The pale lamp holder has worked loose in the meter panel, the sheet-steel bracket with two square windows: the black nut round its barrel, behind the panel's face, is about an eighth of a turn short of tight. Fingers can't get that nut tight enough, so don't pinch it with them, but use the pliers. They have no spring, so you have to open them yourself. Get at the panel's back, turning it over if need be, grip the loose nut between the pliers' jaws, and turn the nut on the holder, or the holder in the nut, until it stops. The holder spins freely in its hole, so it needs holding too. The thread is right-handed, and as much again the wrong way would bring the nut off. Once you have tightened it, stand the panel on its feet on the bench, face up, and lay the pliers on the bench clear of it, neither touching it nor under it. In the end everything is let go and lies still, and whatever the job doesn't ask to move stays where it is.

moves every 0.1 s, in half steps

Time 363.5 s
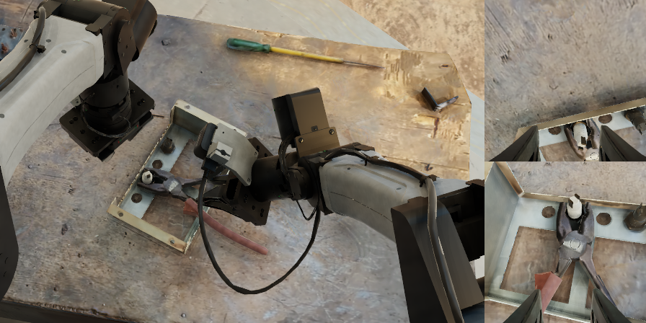C562 R496679331425565514523506597034 L464669342492600505568502574042

R540518498501506488500
R539526494499506488500
R537530489497506488500
R527530491497504490500
R521528492499502494500
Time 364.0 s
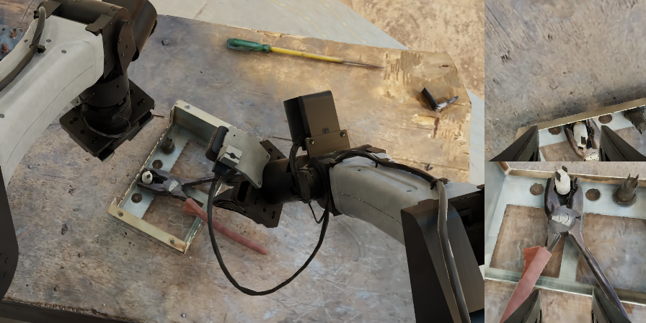C562 R501682331429569516526504596034 L464669342492600505568502574042

R517530492
R515528491
R511530493
R511536491
R511540491494500495500
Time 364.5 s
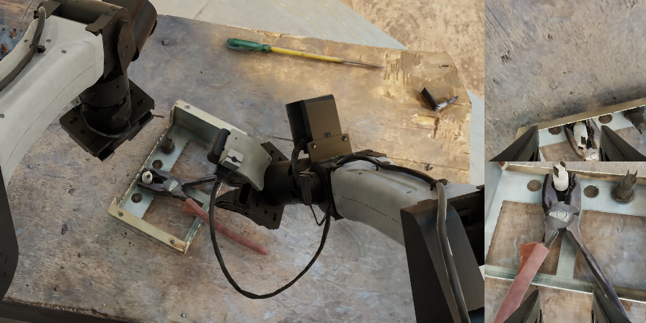C562 R501683331429568518527502596034 L464669342492600505568502574042

R511540489492500495500
R511536489492500495500
R511532491494502497500
R511530491494502497500
R511530489492502497500
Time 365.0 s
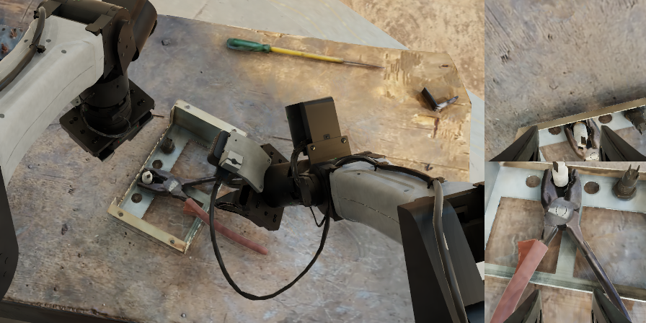C562 R502684331429569518527502596034 L464669342492600505568502574042

R511530489492500497500
R509526491494500497500
R505516494
R502506498
hold
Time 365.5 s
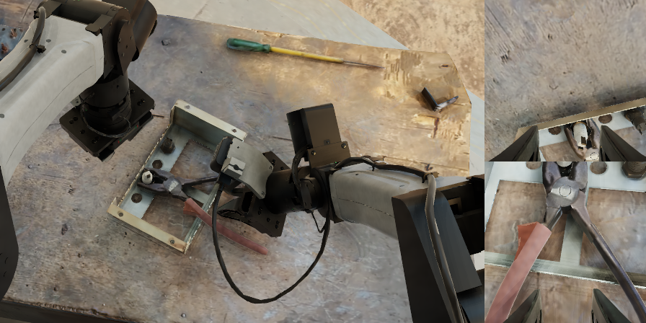C562 R503687330430570516527505596034 L464669342492600505568502574042

hold
hold
R500500500500500500539
R500500500500500500539
R500500500500500500519
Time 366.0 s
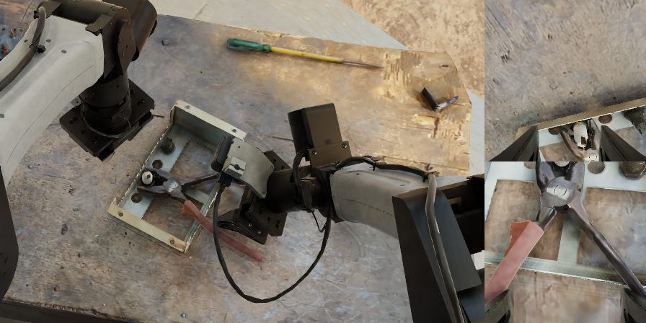C562 R503687330430570517527504596072 L464669342492600505568502574042

hold
hold
hold
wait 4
R498500498500500500460
R498500498500500500460
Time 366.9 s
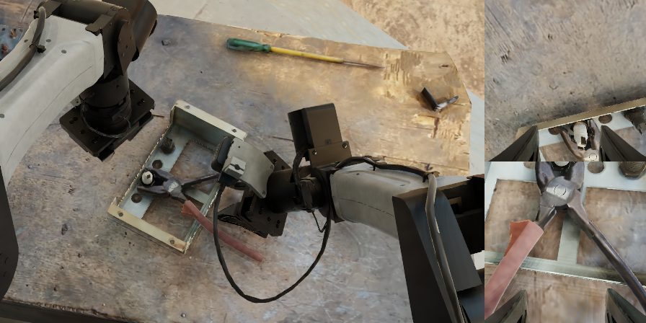C562 R503687330430570516527504596043 L464669342492600505568502574042

R500500500500500500478
hold
hold
hold
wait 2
R500480500
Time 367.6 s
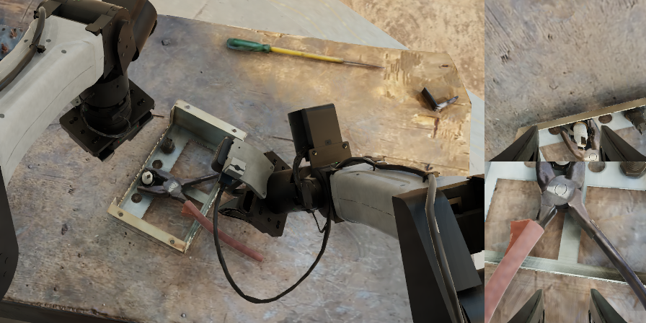C562 R503688330431570516527505596031 L464669342492600505568502574042

R500462500
R498452504502504500500
R493438515510506503500
R487444511512516501500
R482456498510524499500
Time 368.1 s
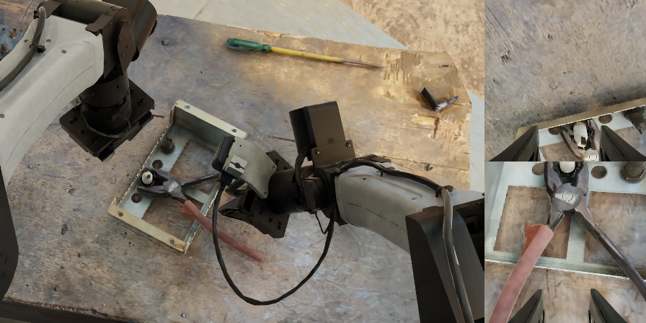C562 R503683328432571518530504595031 L464669342492600505568502574042

R476470478506540497500
R477482464501554494500
R480486458497566494500
R485486464497574494500
R499488488496560496500
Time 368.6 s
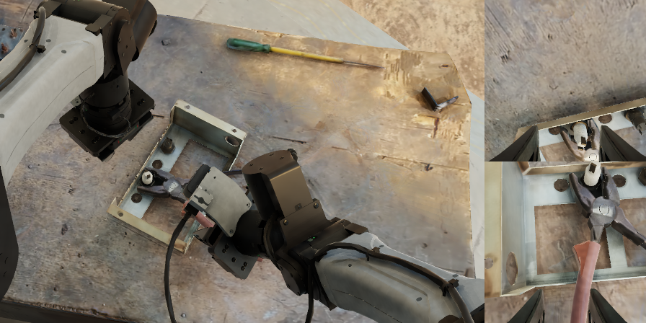C562 R496681317442573536552500585031 L464669342492600505568502574042

R511488509500546500500
R514488519502530502500
R509486513504518502500
R503482510504510502500
R499482508506508503500
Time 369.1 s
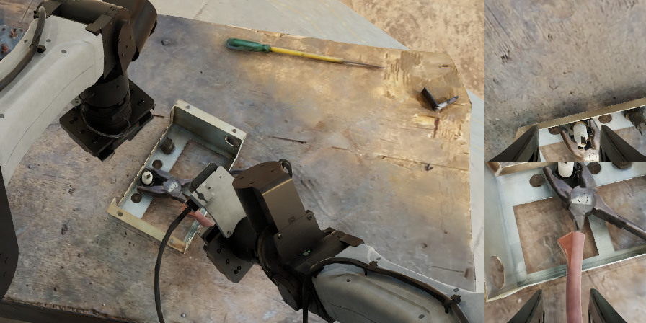C562 R498681318448574543564500577031 L464669342492600505568502574042

R497484506504504502500
R500492504
R500496502
hold
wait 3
R498508500
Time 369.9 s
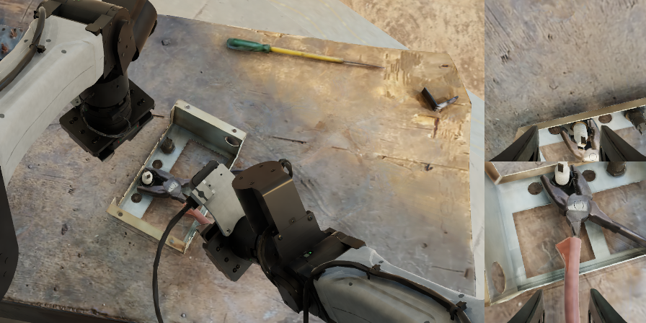C562 R497680319448573545565500576031 L464669342492600505568502574042

R498518500
R498522498
R503534490
R505540488494498495500
R503540490494498495500
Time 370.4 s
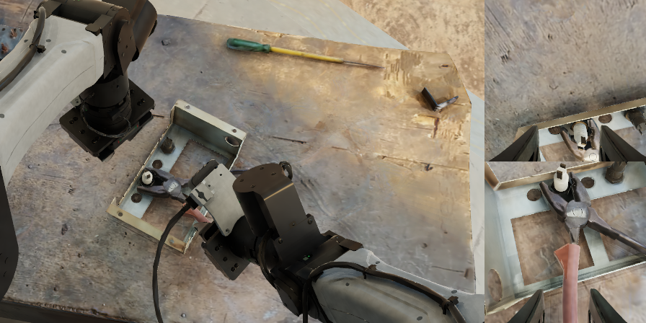C562 R497681320447571547565499576031 L464669342492600505568502574042

R503540490494500495500
R503540490494500495500
R503536490494500495500
R505530490492500495500
R505524490494500497500
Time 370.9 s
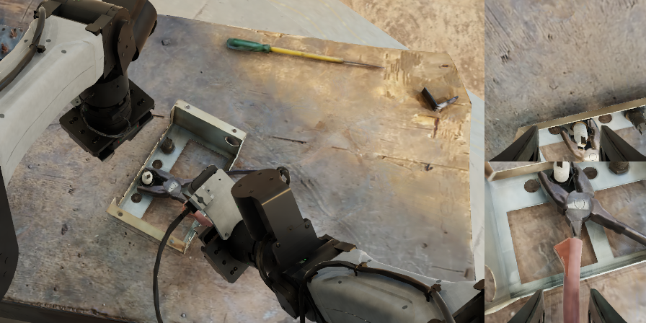C562 R497683319447571547565499576031 L464669342492600505568502574042

R505522492494498497500
R505522490494500497500
R505522492494500495500
R505516494
R502510496
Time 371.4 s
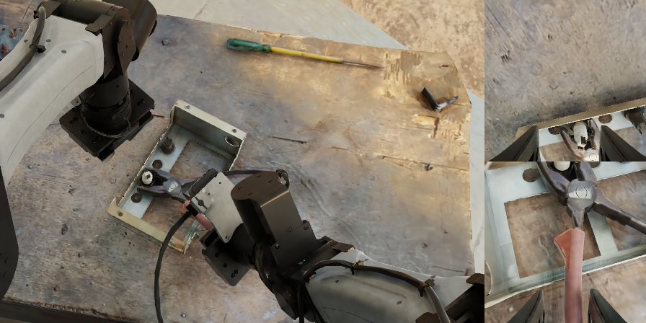C562 R497686319448572545565499576031 L464669342492600505568502574042

R500504498
R500504498
hold
hold
hold
R500500498500500500469
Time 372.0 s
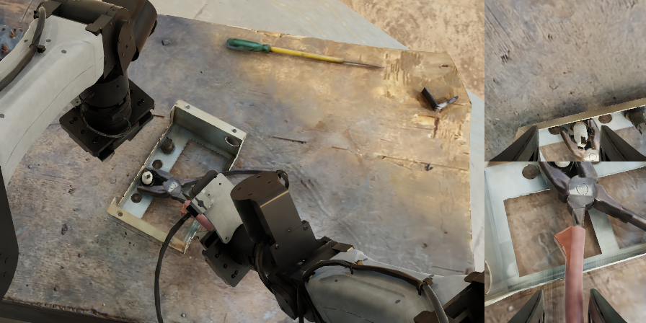C562 R497686319449573545566499576021 L464669342492600505568502574042

R500500500500500500469
R498500498500498502489
R498500498500498502488
R498500498500498502488
hold
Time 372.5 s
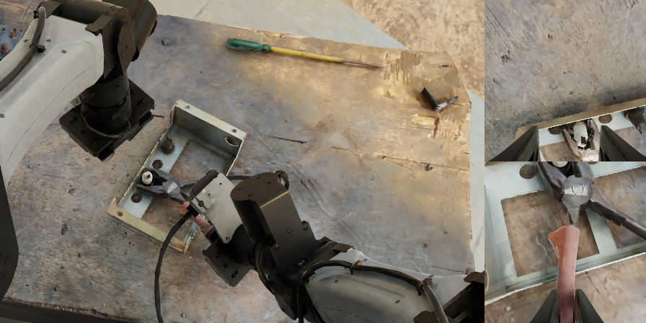C562 R497686319449573546566499575013 L464669342492600505568502574042

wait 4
R500498500
R504496502
R506492503
R506488503
R506484501
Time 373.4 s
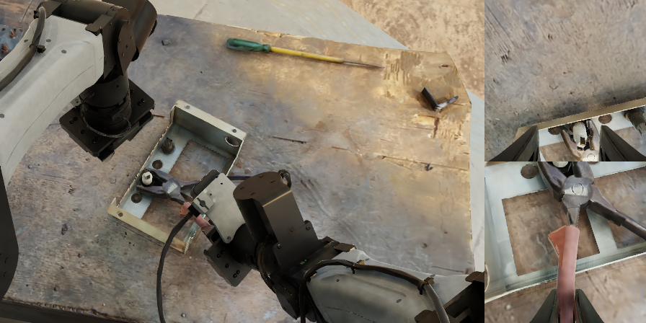C562 R498686319448573545565499576013 L464669342492600505568502574042

R508480501
R506480503
R503482506
R501482508
R501482508
R501482508
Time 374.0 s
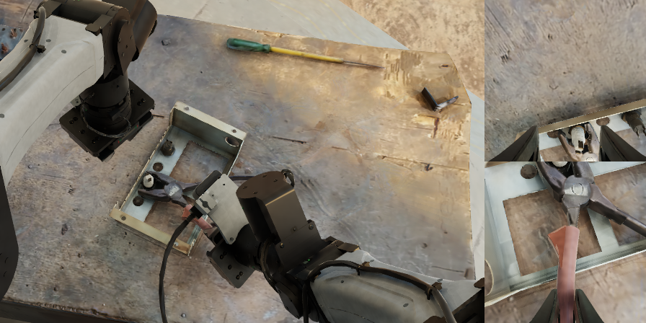C562 R499686318448573544564500576013 L464669342492600505568502574042

R501482508
R499484510
R499484510
R497484510
R497486512
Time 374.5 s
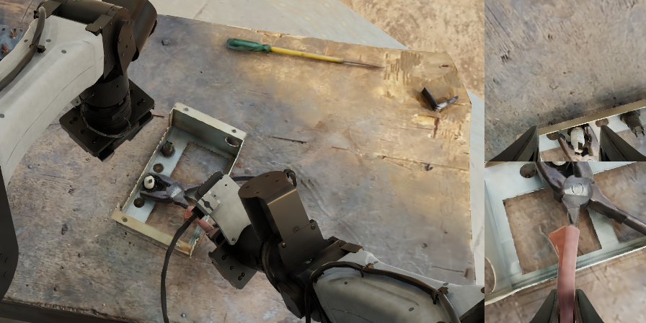C562 R499685317448574543565501576013 L464669342492600505568502574042

R497486512
R497486512
R497486512
R495488510
R495488510
R495488510
R495488510
R495490508
R497494506
R500498504
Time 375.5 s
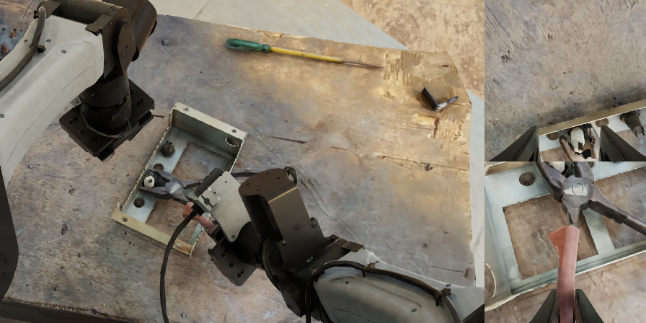C562 R499684318448573544565500576013 L464669342492600505568502574042

hold
hold
hold
R504494498 L500500500500500502494
R510488497 L500500500500500502494
R529478491
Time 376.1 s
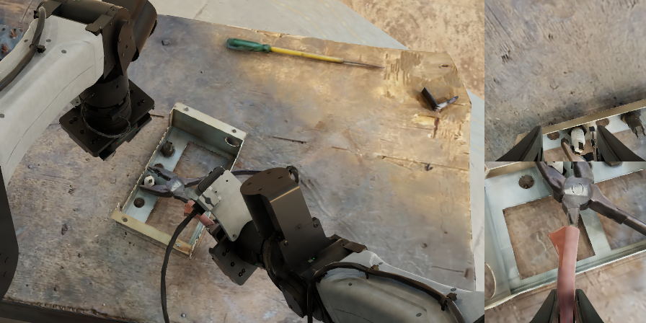C562 R500683318448573545565499576013 L464669342491600505568502574037

R546472486
R573472477
R590482464496494500490
R608506464494486499490
R613526469492478499490
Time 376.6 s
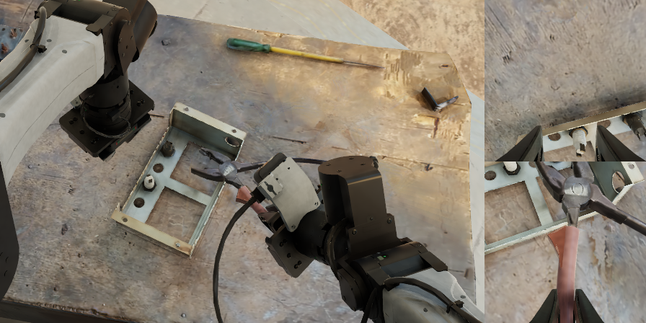C562 R520674320453572550570497571013 L464669342491599504568503574037

R613538477490470499490
R602534482492460501490
R593522499499454506490
R591508515509452509490
R577508515513454511490
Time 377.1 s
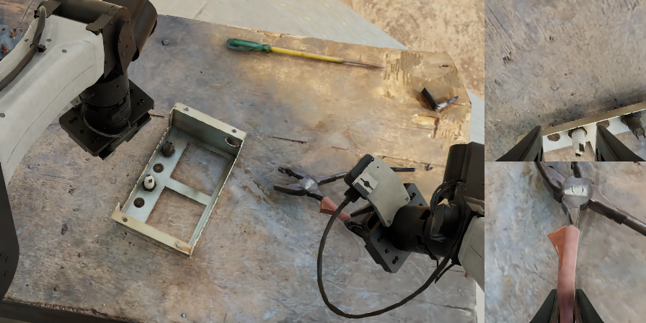C562 R550681320453580538563501577013 L464669342491599505567503574037

R563516512513458513490
R524532502511466515490 L543506490490484481500
R494544495508474517490 L584510482480470462500
R471538487504484520490 L617512475469456447500
R464528482500490524490 L638508465464450438500
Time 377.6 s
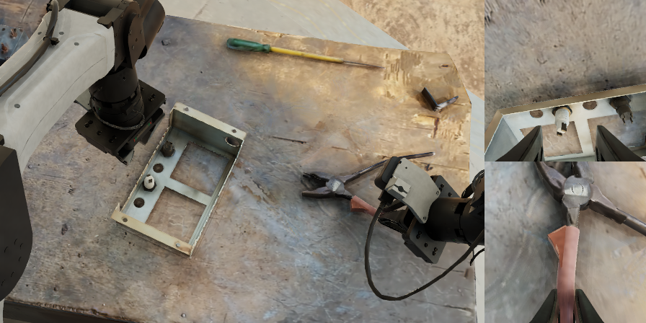C562 R561686325452580536551492586013 L472670341504600495556502583037

R460518478496494526490 L607500472472462453500
R458516472491496527490 L568494478483476468500
R459516470491496527490 L537492488492488481500
R459514470491496527490 L525494492495496487500
R459514470489498527490 L519494492497498492500
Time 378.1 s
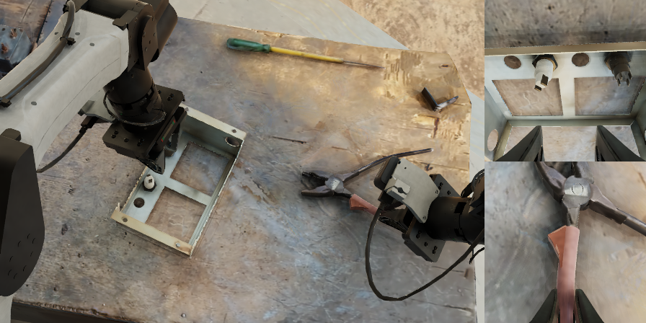C562 R561687325451579536549491587013 L481671338519597488545502589037

R459514470489498527490 L516494496499500492500
R462512472490498523490 L515496495499500494500
R472506479492500517490 L510496497
R483502486497500512490 L504498496
R491500493497500506490
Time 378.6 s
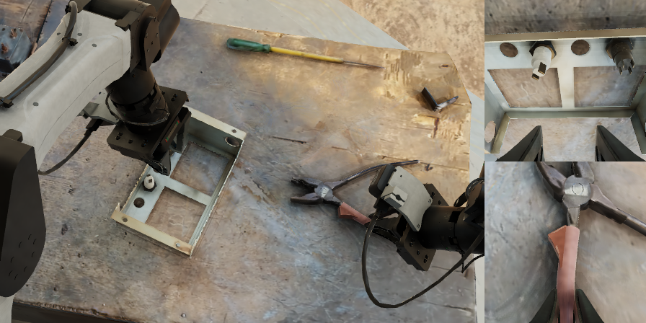C562 R557688322443575534549498587013 L483670338522597487544502590037

R494500497
hold
hold
L511524491501496494500
L524548482499492488500
L521544472493492489500
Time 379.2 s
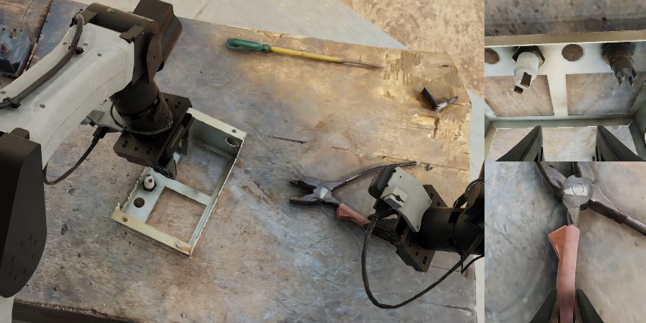C562 R557689322443575533549499587013 L486676338526596488543500590037

L519534468493494491500
L518530482499496492500
L514532479498496496500
L512526481
L508522483
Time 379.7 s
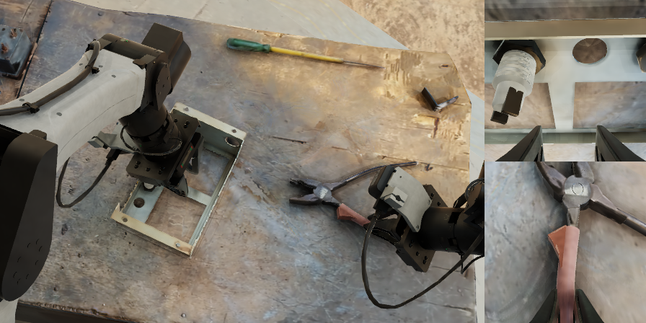C562 R557689322443575533549499587013 L489683335529595488541499591037

L506522484
L502520484
L501520486
L501522486
L501524486
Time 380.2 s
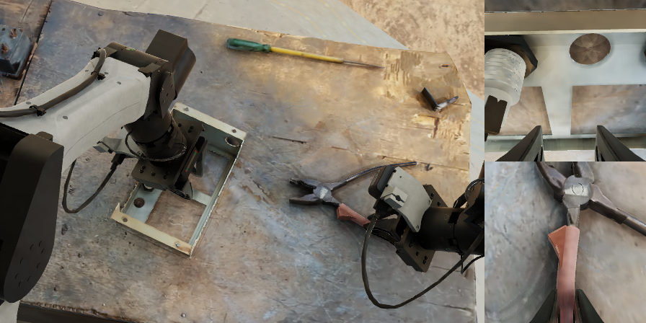C562 R557689322443575533549499587013 L491685335530595490540497591037

L502528482494500501500
L500526482494500501500
L498524484492500501500
L496522484492500501500
L495522485492500501500
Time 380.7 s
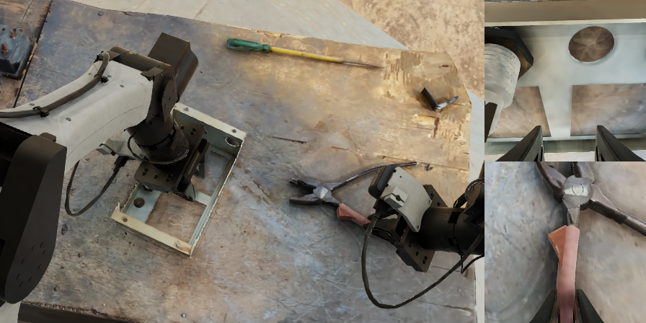C562 R557689322443575533549499587013 L492686335531595490541497591037

L495522485494500501500
L493522485494500503500
L495518487494500503500
L497512494
L498506496
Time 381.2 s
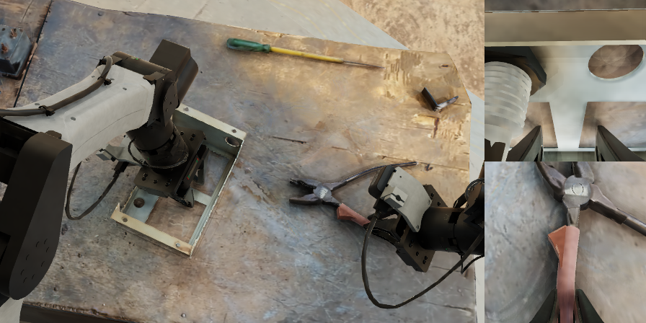C562 R557689322443575533549499587013 L491688334530595487541499591037

hold
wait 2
L496500500500500500495
L492500501500498500495
L492500501500500500495
L492500499500500500495
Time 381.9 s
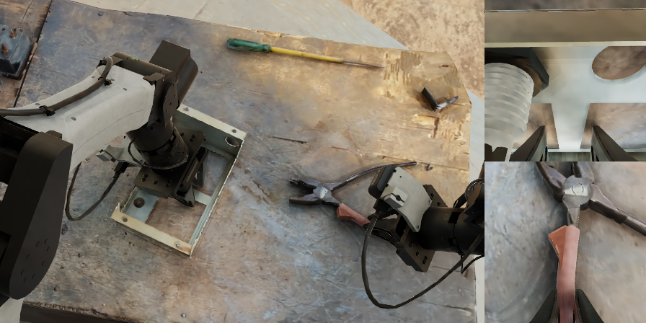C562 R557689322443575533549499587013 L491689333530594487541500591030

L492500501500500500495
L492500501500498500495
L492500501502498500495
L492500501500498502495
L492500499500500502495
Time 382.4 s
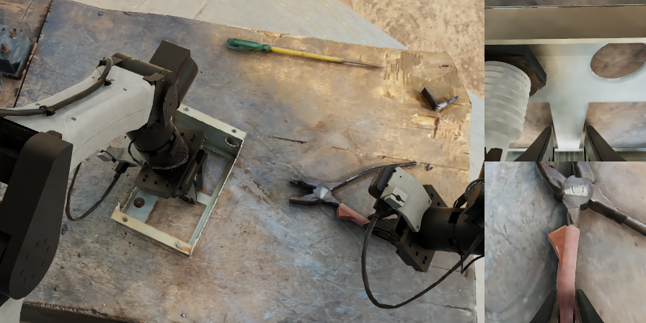C562 R557689322443575533549499587013 L491689333531594487541499591022

L492500501500500502495
L492500501502500502495
L494500501502500502495
L494500499502500502495
L496498500500500502495
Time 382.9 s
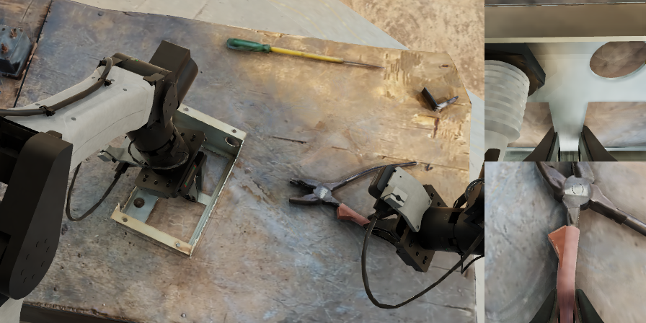C562 R557689322443575533549499587013 L492689333531594487541499591016

L496498500500500502495
L496498500500500500495
L496498500500500500508
L496498500
hold
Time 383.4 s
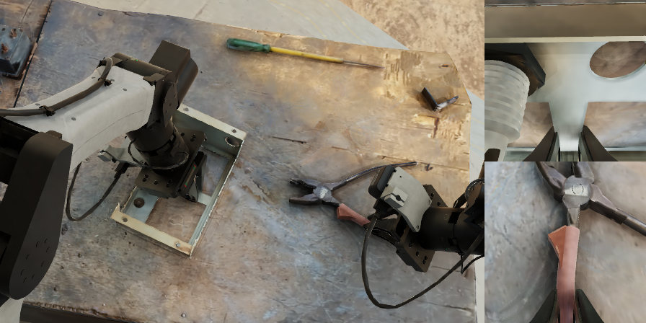C562 R557688322443575533549499587013 L492689333531594487541499591016

hold
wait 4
R500500500500500500520 L498488500502502502490
R500500500500500500520 L498476500
R502502498500500500515 L498470502507518513490
R506506497 L499466506512534519490
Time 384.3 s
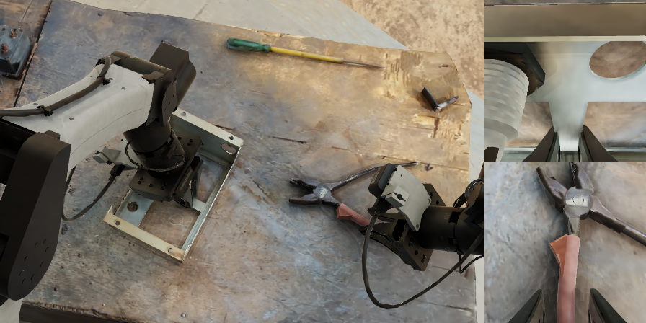C562 R555687322440572534549499587031 L489687330526595482545505589016

R506508497497500494500 L504462520528556527490
R506508497497500494500 L513462531539574530490
R508508497497500494500 L519460534547588529490
R506508497497500494500 L513458535551594529490
R504506498 L506450539558596524490
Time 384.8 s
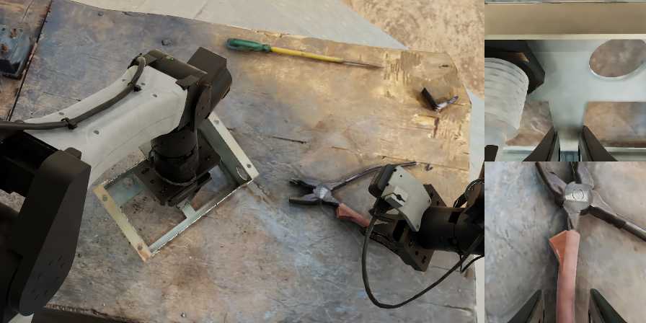C562 R556688322442574534549499587031 L487685330499600492580505560016

R504504498 L503444534560596522490
L501436530563596518490
L503432532563596514490
L505430531564596508490
L507430531564598506490
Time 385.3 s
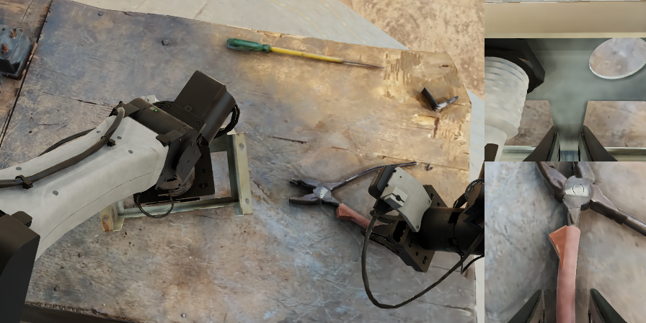C562 R556688322443575533549499587031 L485680333500595531600498506016

L511434527562598500490
L514436525559598496490
L516440524555598487490
L522440522554600481490
R500488502 L535444517551602473490
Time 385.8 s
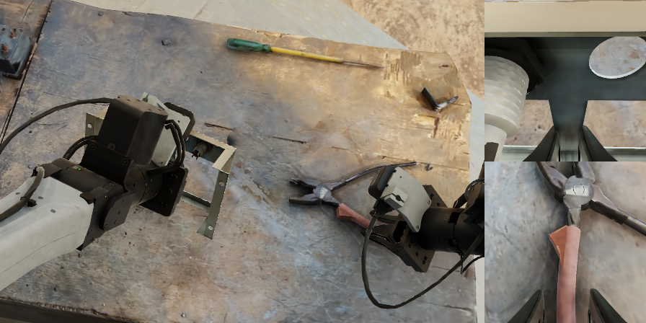C562 R556688322442575533549500587031 L482675338530578555588500452015

R500476502 L545446512550606465490
R499452508 L552456507544602460490
R499430514506496499500 L556468501540598458490
R478418542512480503500 L557488493530588459490
R456420566513464507500 L551494487524580460490
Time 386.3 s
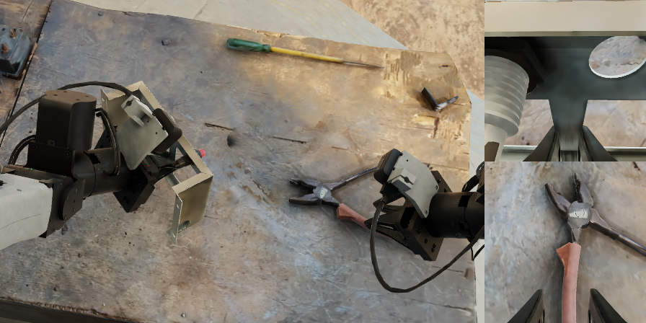C562 R555678324439575527545504589031 L484676340569559543554497416015

R420436585515446513500 L547486490522568462490
R395454590512436521500 L544472504526558462490
R374468582512432525500 L539470514523542470490
R366472576513432527500 L533480511518530476490
R358476559513434529500 L527488511514520481490
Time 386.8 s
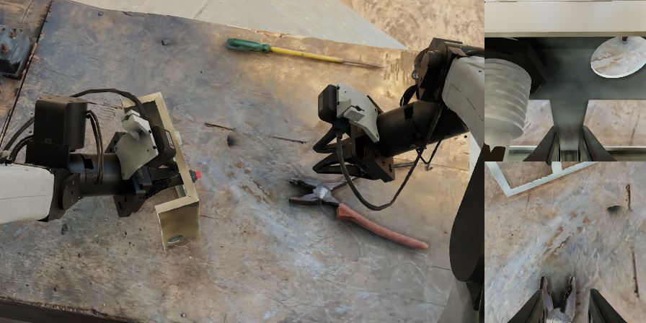C562 R532670340425566496503508600031 L488680338584546528532499405016

R353482550515438532500 L523496510509514485490
R372490534515450530500 L519498510505510488490
R395494522514462525500 L518498506501508488490
R441494512510478519500 L516498506499508490490
R471494507507490513500 L514498503499506490490
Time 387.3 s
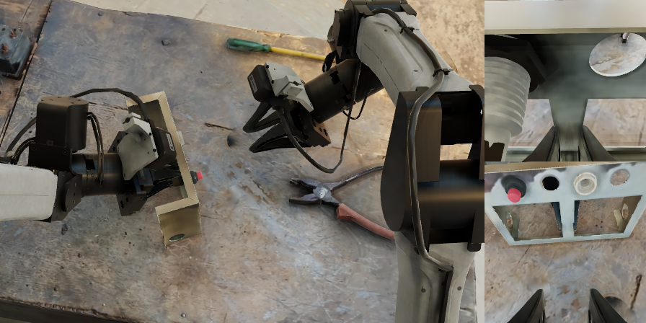C562 R511669346421557476473503596031 L488680339586543528530502405016

R488496503505496509500 L514498503499506492490
R492498503501498506500 L514498503497506492490
R492500501501500506500 L514498503497506492490
R492500501501500506500 L512498503499506494490
R492502499 L512498503497506494490
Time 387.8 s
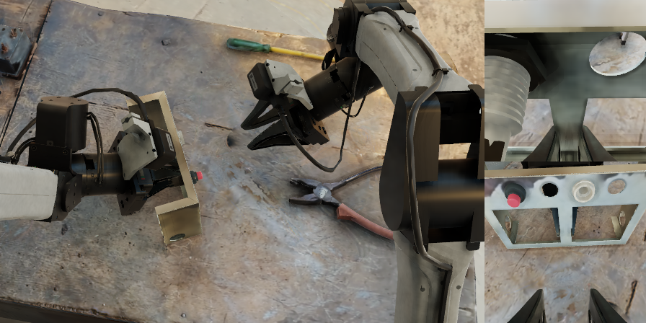C562 R510668346420555477472501596031 L489680339587542527529502404016

R494504499 L512498503497504494490
R496506498 L510498503496504496490
R496506498 L508498501
R498506496 L504498500
R498504496
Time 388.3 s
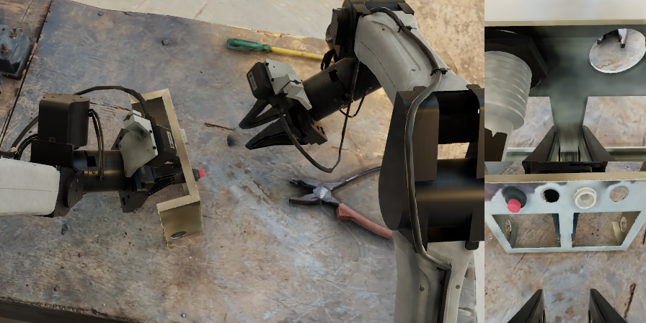C562 R510668346419554477472500596031 L489680340588540526528501404015

R500504496
hold
hold
hold
hold
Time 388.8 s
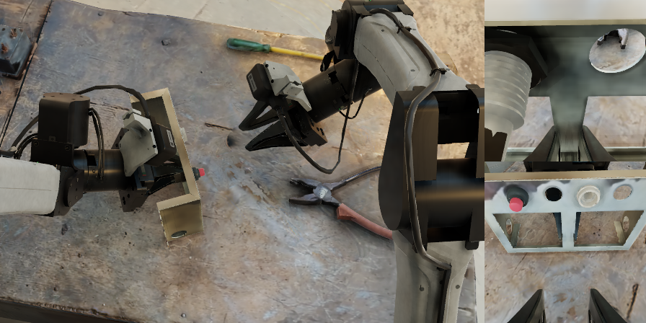C562 R510669346419554476472501596031 L490680340588540526528501404015

hold
R500500500500500500514 L500500500500500500536
R500502500500500500514 L498502500500500500536
R484510496500500498507 L498498502506500501521
R469518493 L499490506510500501500
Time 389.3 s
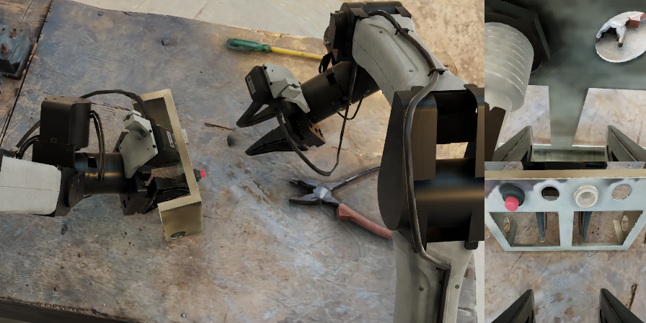C562 R509671346419555477471499596044 L490682339588541524529494404050

R447524485 L488484503512502501500
R435524482494500497500 L476480500512502501500
R434518480492502497500 L455466492514502501500
R435514482492506497500 L431450491522502502500
R445508485492508497500 L412422492528502505500
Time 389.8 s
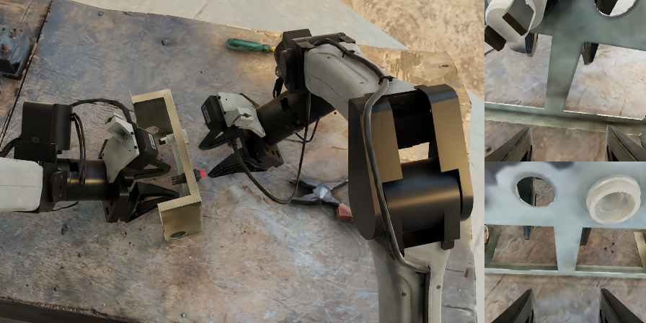C562 R495682342421556474468499595044 L482682335588543521531483406050

R455498486492508499500 L406400493535504507500
R465488493494508499500 L398398512538492526500
R472482495496508500500 L390400536538482544500
R478478500498506502500 L376414538528466563500
R482474500 L358432537519454578500
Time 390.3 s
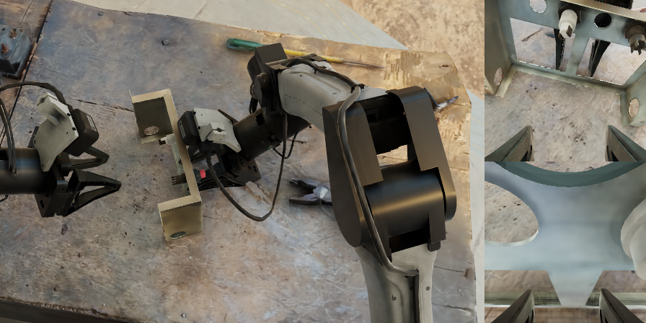C562 R488687340422556473469502595044 L462668333576557531546487412050

R487470505 L343440519510444583500
R493470505 L335440504502436585500
R497468506 L331432486500434580500
R497468506504504502500 L330426474501432578500
R497468508504504502500 L335418458501432574500
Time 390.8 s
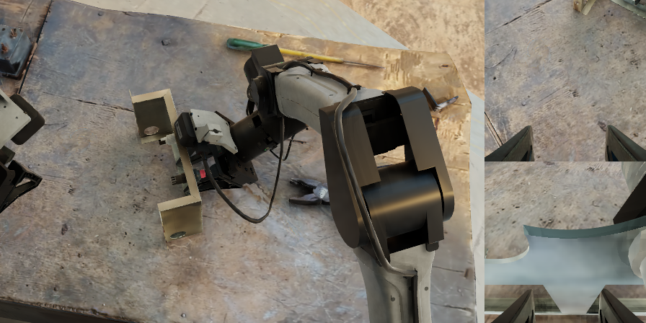C562 R488687339422556473470504595044 L436659328530584544577506436050

R497466508504504502500 L343414445501434572500
R497468508506502503500 L364418449504444565500
R497474506 L386424455505454557500
R500486504 L420442472506470541500
L445456487509484531500
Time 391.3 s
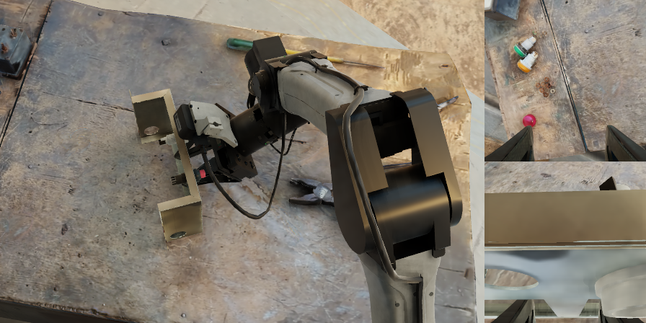C562 R487683340421556475471501596044 L418651319494590543588525460050

L462462496510492523500
L470464499510496519500
L474464500510498519500
L474464502510500517500
L480468502509500515500
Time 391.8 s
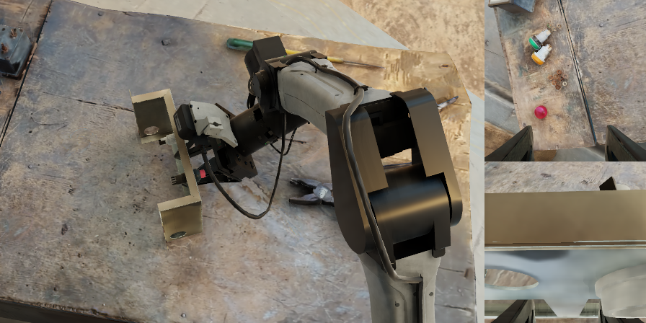C562 R487683340421556475471501596044 L415648318487589545588531464050

L485480505507502511500
L494490503503502506500
hold
hold
hold
